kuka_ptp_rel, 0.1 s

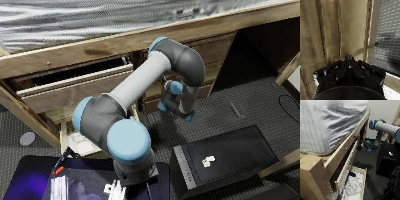R joints -234 4 84 -208 -55 46, 591 -349 422, 71 0 -71, -71 0 -71, 1. Camera -214 5 1514, 53 -17 -83, -31 -95 -1

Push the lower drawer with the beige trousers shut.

PTP_REL {A1 0.19, A2 -0.90, A3 2.07, A4 0.25, A5 -1.03, A6 -0.65}
GRIP(0.0)
